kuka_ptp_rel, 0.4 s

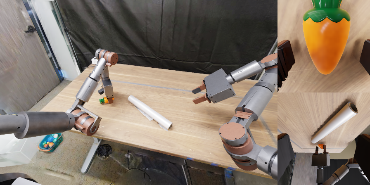R joints -32 114 143 -85 -13 126 77, 665 -130 177, 0 67 -74, -100 1 0, 64. L joints -136 -96 93 -78 0 124 -144, 694 347 32, 0 0 -100, 81 59 0, 72. Torso joints 504. Base. Head 14 40. Camera 146 20 592, 74 18 -65, 24 -97 0

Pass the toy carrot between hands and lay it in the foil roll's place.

R: GRIP(62.7)
L: PTP_REL {A1 0.31, A2 0.00, A3 0.01, A4 0.13, A5 0.03, A6 -0.50, A7 0.00}
L: GRIP(71.8)
